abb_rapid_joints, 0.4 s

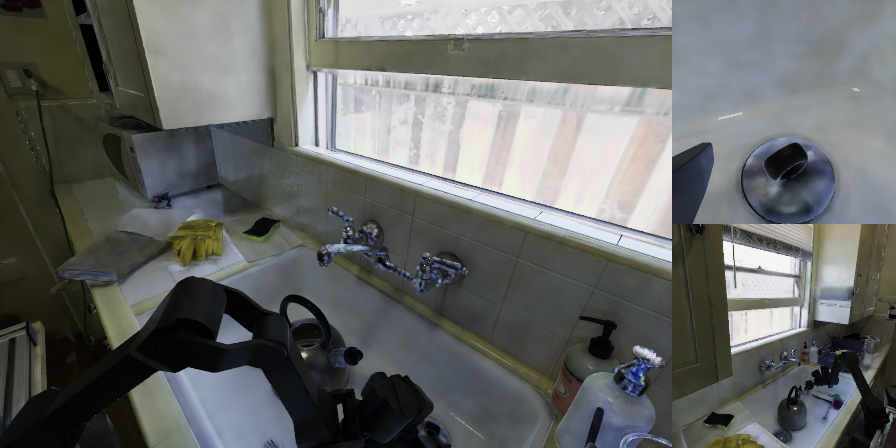R joints -35 142 69 42 -18 -10, 480 -276 -70, 84 -22 -50, -25 -97 -1, 86. Camera 131 -401 503, 61 65 -46, 73 -68 2
MoveAbsJ [-35.5,142.3,68.5,41.7,-18.1,-10.2], vmax, fine, tool0;
g_MoveTo 86.0;

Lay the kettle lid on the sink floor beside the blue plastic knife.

MoveAbsJ [-35.9,140.9,67.5,41.0,-18.5,-10.6], vmax, fine, tool0;
g_MoveTo 85.8;
